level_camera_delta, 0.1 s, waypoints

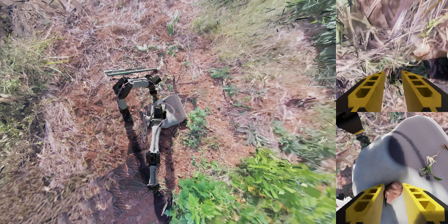R -60 1121 244, 13 86 49, 98 -5 -19, 34. L -141 1195 464, 8 100 2, 25 -1 -97, 32. Camera 1229, 0 98 21, 100 0 0

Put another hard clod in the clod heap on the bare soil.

R498506494497501502466 L500500499500500500501
